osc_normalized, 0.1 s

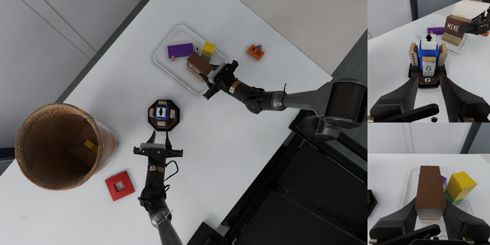R 428 -201 87, 86 -3 -51, -3 -100 0, 41. L 410 80 97, 51 -70 -50, -81 -59 0, 42. Camera 335 44 938, 5 -6 -100, -77 -64 0

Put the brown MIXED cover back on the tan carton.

[-0.003, -0.002, -0.018, 0.000, 0.000, 0.000, 1.00, 0.000, 0.000, 0.000, 0.000, 0.000, 0.000, 0.15]
